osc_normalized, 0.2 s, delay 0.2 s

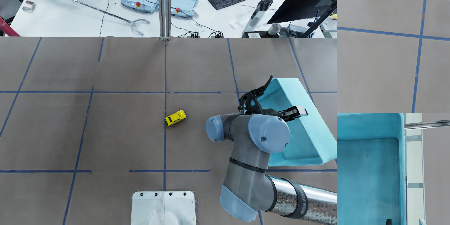R 385 -459 240, 19 -97 -16, 1 -16 99, 39. L 465 867 240, -1 4 -100, 7 -100 -4, 88. Camera 228 -18 691, 35 -1 -94, -1 -100 1

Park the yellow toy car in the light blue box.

[0.021, 0.192, -0.045, 0.263, -0.040, -0.146, -0.20, 0.000, 0.000, 0.000, 0.000, 0.000, 0.000, -1.00]
